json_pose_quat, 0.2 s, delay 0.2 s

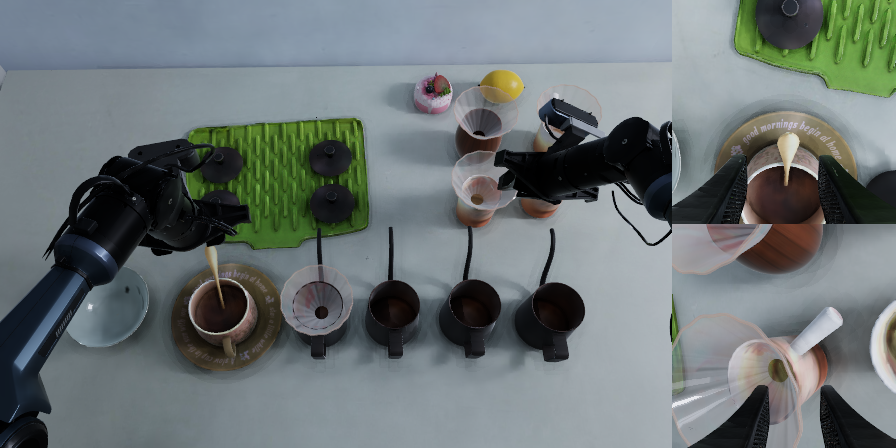R 445 -206 103, 29 41 -86, -8 -89 -45, 27. L 321 240 162, 23 5 -97, 23 -97 0, 40. Camera -1 6 862, 44 6 -90, 5 -100 -4
{"right": {"position": [0.445, -0.206, 0.103], "rotation": [0.225, -0.962, 0.074, -0.135], "gripper": 0.027}, "left": {"position": [0.321, 0.240, 0.162], "rotation": [0.014, -0.987, -0.115, -0.116], "gripper": 0.040}}

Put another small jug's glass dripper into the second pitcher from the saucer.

{"right": {"position": [0.445, -0.206, 0.102], "rotation": [0.224, -0.962, 0.075, -0.134], "gripper": 0.025}}
